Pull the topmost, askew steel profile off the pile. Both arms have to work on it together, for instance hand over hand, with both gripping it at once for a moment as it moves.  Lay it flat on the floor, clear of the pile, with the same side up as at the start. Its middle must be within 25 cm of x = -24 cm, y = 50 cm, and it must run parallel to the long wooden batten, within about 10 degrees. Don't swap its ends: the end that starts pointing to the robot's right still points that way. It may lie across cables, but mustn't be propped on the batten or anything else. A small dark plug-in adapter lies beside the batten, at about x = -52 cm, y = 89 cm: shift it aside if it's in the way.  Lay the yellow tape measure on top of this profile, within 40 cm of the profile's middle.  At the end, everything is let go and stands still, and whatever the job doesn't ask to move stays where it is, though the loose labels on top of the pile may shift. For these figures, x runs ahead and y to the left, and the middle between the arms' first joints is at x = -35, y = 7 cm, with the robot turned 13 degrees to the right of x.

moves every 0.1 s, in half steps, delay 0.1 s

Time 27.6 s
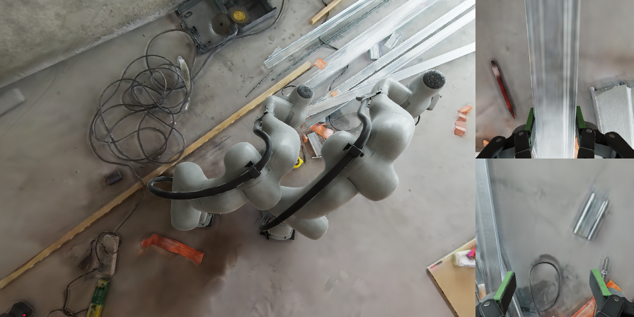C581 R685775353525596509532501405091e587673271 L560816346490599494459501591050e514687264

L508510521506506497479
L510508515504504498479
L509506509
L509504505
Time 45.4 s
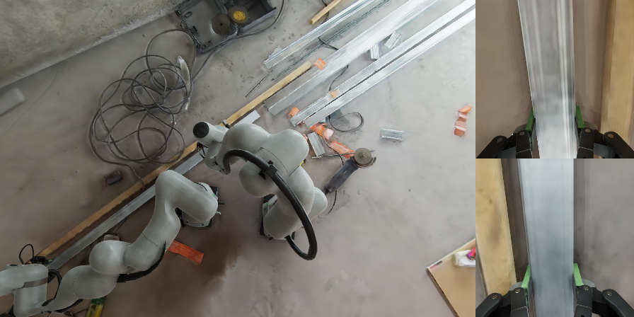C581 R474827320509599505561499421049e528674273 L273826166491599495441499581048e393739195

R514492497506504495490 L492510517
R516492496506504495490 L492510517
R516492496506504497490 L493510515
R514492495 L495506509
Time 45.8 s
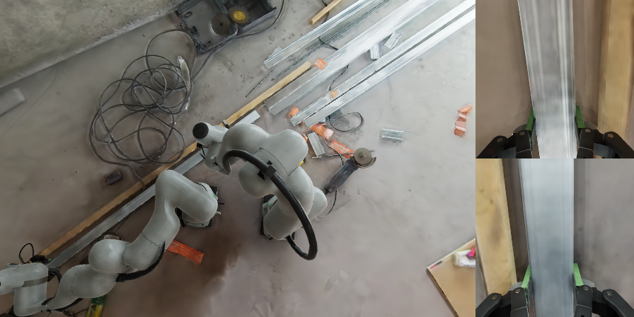C581 R474827320510599506560499420049e527674273 L272827167491599495442499581048e393739195

R511490493
R508490495
R506490497 L504498496
R506492501 L504500496
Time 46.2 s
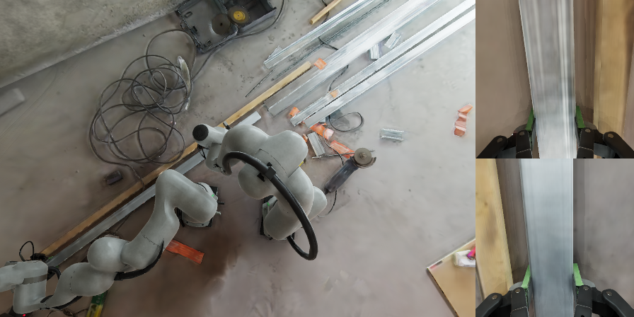C581 R475827319511599507559499420048e527673272 L271828168491599494442500581048e392740197

R504494504
R502498504
R502500504
R502502504
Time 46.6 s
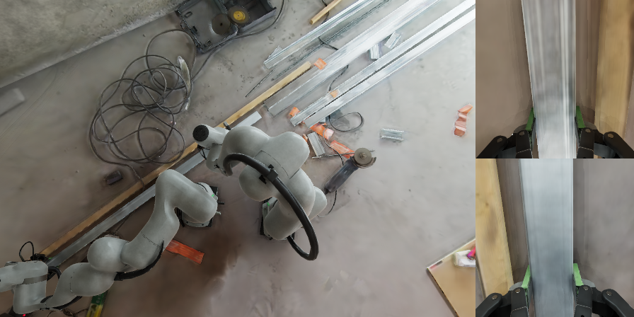C581 R475825319511599508559500419048e528672271 L271828168492599494440500580048e392739197

R502504504
R502504504
R502504504498500500514 L502498500500500500514
R502502504498500498514 L502498500500500500513
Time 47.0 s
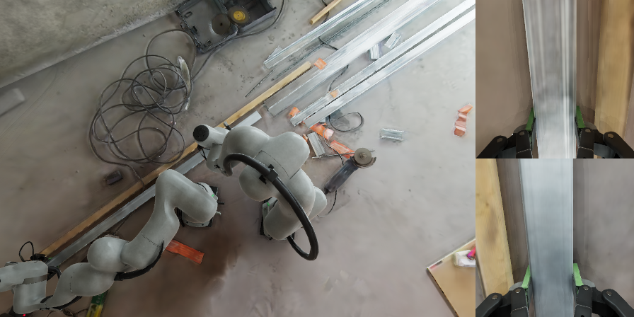C581 R475825319510599508559500419048e528672271 L271828168492599494440500580048e392739197

R502502504498500498514 L502498500500500500513
R498504498498498500505 L502502502500506500506
R493506491 L505510506502508498500
R493508489 L505514508502508498500
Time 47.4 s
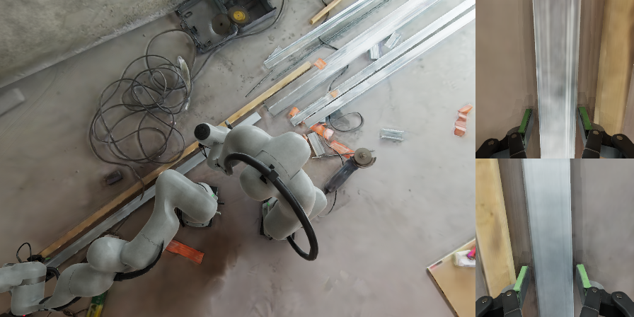C581 R476825321511599509558501418062e528672271 L271826167491599493437500578061e392739197

R493508489 L505514510502508498500
R493506491 L505514510502508498500
R495506494 L503512508
R498506498 L503508506
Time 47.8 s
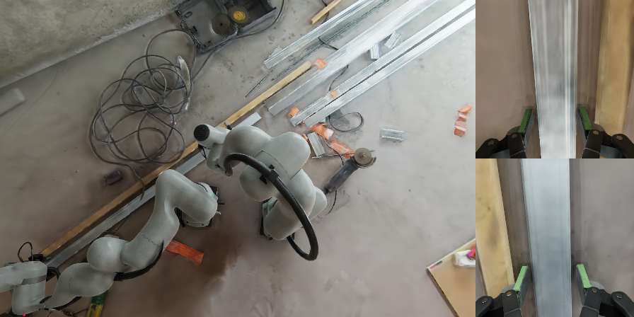C581 R476825320510599508559501419062e528672271 L271827167492599493440500580061e392739197

R500506502
R500488502 L500482500
R498470504 L500464500
R508430501 L500438498
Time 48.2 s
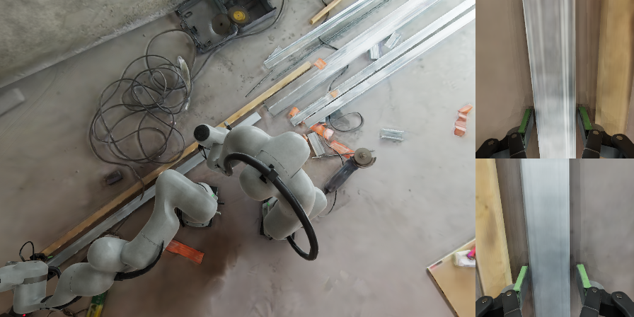C581 R476825319510599508560500420062e529671270 L271827168491599494441500581061e392739196

R522394500498500500500 L502416498
R552394495498498502529 L508406497500500498529
R579406486496498504529 L510404499500500498529
R592432479497498506526 L512416503500500496527
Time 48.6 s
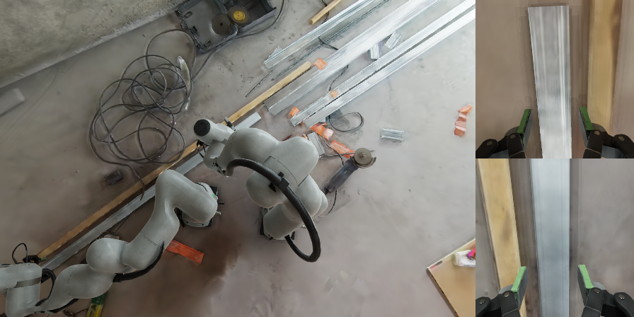C581 R477816321509599506561499420071e534668265 L270818167490599494441499580068e392736196

R602452474497498506515 L515422507502500496517
R602462472497498506505 L515426509502498496508
R592468475497498508500 L515430509
R592470477497498510500 L515428509
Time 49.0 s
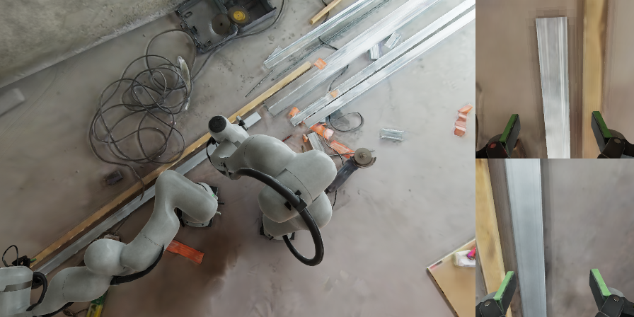C581 R492810318507600502562497422091e542662256 L270808167490599493441500581090e393731196

R593470481499496512500 L515426509
R589470485499498512500 L515428509
R593472483499498512500 L513430507
R593474481499498512500 L513432507
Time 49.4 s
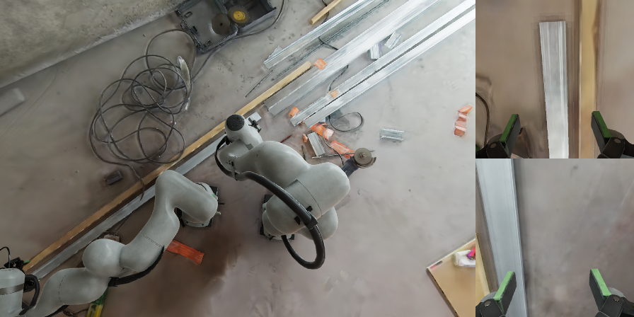C581 R507807316502600498564497423091e548660247 L270798167490599492440500580090e394726196

R588476479499498510500 L513438507
R590478477499498510500 L511448505
R590478473499498510500 L511456505
R586480474497498510500 L509462505
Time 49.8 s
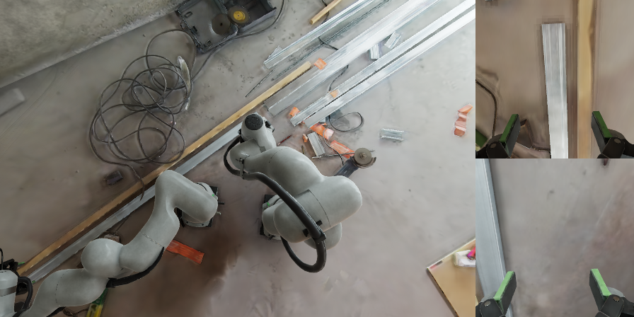C581 R519806314499600496565498424091e552658241 L270792167490599492440501580090e394723197

R587480469495498511500 L509472505
R587480467495498513500 L509478505
R581482470495498513500 L508482503
R583484468495498513500 L508484503506500497500
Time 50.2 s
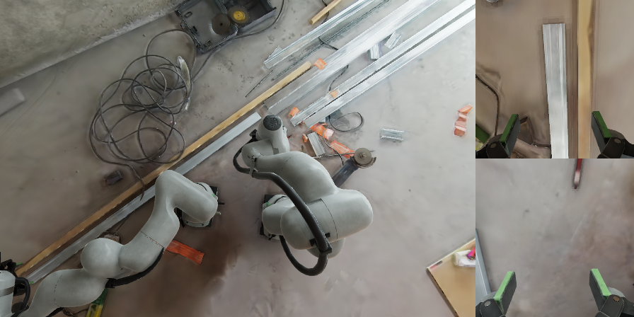C581 R532805310496600493567498426091e557658235 L270790167490599492441501580090e394722197

R583486466495498513500 L506484503
R579486468495498511500 L507484505
R581488468495498511500 L504486504
R585490468495496509500 L502488502
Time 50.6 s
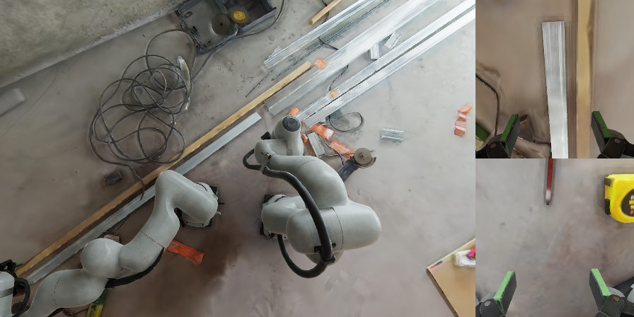C581 R547805306490599489568499427091e561658229 L271788167491599494441500580090e394722197

R583492470495496509500 L500494502
R587492467495496509500
R585494468495496509500
R579494470495496507500 L498504500
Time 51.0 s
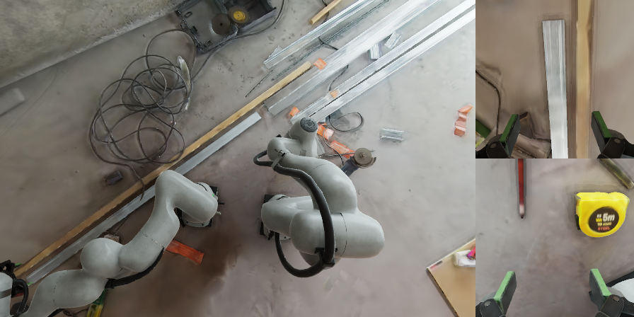C581 R558805302487598486570499428091e563659227 L272787167491599494441499580090e394721197

R558492478496498504500 L498504500
R549492483496498504500
R543492488
R543492490 L498504498
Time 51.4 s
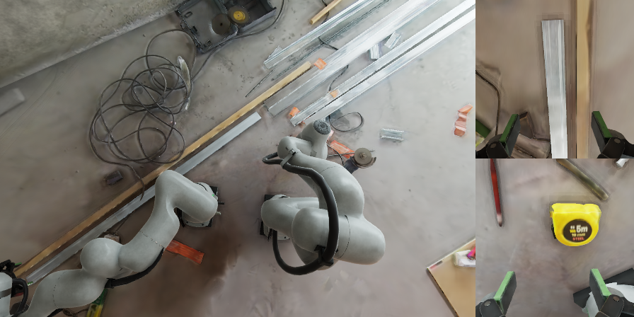C581 R567805298484597484570500429091e564659226 L271787168491599494441499581090e394721197

R541492490498498502500 L498504498
R535492493 L500504498
R531492493496498502500 L500504498
R530492495 L500504498
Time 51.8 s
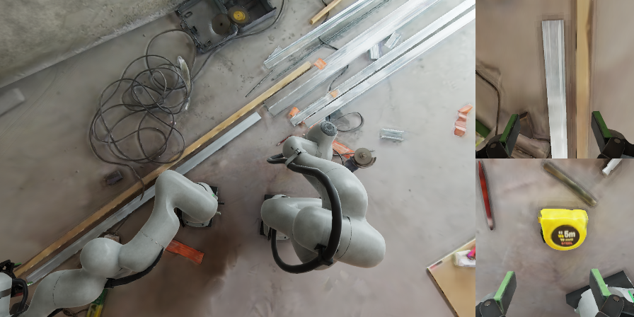C581 R571805297483597483571500430091e564659225 L271787168492599494441499580090e394721197

R530494495
R532496495
R528496495
R522496498
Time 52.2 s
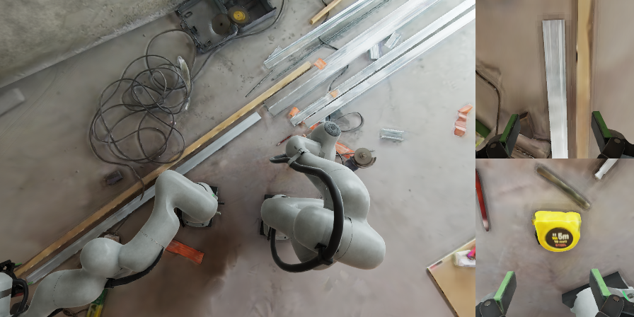C581 R574805296482597483571501430091e564659225 L272787168492600494440500580090e394721197

R518496498
R514496501
R514496501
R514496501
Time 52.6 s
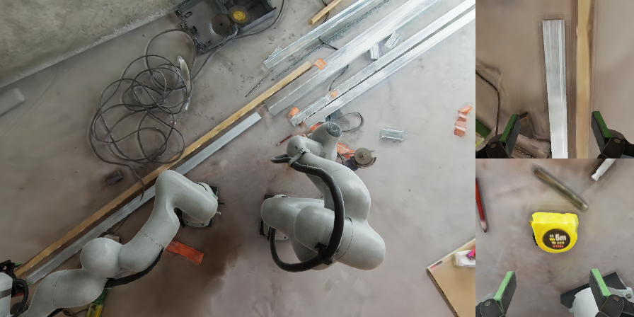C581 R575805295482597483572501430091e564659225 L271788168492600494441500580090e394721197

R510496501
R506498501
hold
hold
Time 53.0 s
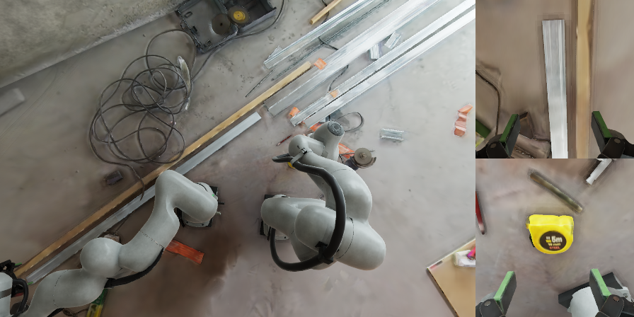C581 R577805295482597482571500430091e565659225 L271787168492599494441500580090e394721197

hold
R496500500
R496500500
R496500500
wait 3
